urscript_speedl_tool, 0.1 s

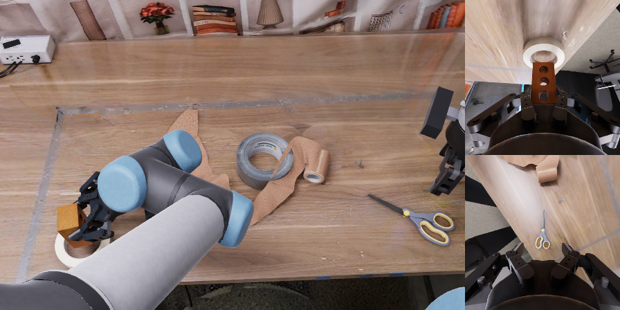R 394 697 405, -1 100 0, 46 1 89, 85. L -306 775 338, -78 60 -19, 25 1 -97, 48. Camera 891, 0 84 54, 100 0 0

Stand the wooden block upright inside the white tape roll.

speedl(in_tool([0.000, 0.000, 0.000, 0.00, 0.00, 0.00]), a=5) # right
rq_move(0) # right
speedl(in_tool([0.001, 0.003, -0.003, 0.00, 0.00, 0.00]), a=5) # left
rq_move(232) # left
